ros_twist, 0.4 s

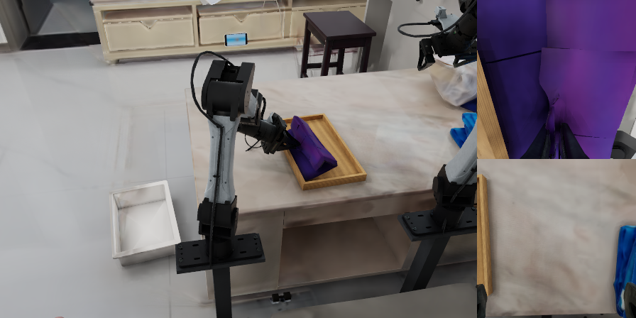R 275 -338 299, 48 0 -88, -1 -100 0, 98. L 324 18 44, -3 -87 -50, 4 -50 86, 9. Camera -625 332 789, 77 -11 -63, -15 -99 -1

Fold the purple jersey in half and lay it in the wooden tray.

right_twist: {linear: {x: 0.000, y: 0.000, z: 0.000}, angular: {x: 0.00, y: 0.00, z: 0.00}}
right_gripper: {position: 0.098}
left_twist: {linear: {x: 0.000, y: 0.000, z: 0.000}, angular: {x: 0.00, y: 0.01, z: 0.00}}
left_gripper: {position: 0.000}
